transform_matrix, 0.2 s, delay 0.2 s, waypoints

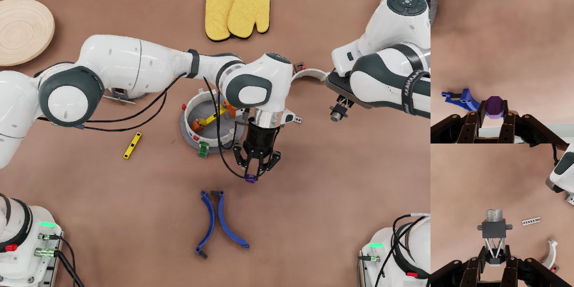R 365 -351 225, 0 0 -100, 51 86 0, 33. L 184 -111 78, -60 10 -79, -16 -99 0, 31. Camera -143 -27 1090, 38 3 -92, 6 -100 0
right matrix: -0.861 0.508 -0.004 0.365 0.508 0.861 -0.001 -0.351 0.003 -0.002 -1.000 0.225; gripper: 0.033
left matrix: 0.783 -0.165 -0.599 0.184 -0.132 -0.986 0.098 -0.111 -0.607 0.002 -0.794 0.078; gripper: 0.031

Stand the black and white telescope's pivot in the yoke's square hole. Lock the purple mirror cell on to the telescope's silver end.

right matrix: -0.861 0.509 -0.005 0.366 0.509 0.861 0.001 -0.351 0.004 -0.002 -1.000 0.225; gripper: 0.000
left matrix: 0.786 -0.156 -0.598 0.181 -0.122 -0.988 0.097 -0.109 -0.606 -0.003 -0.796 0.084; gripper: 0.000
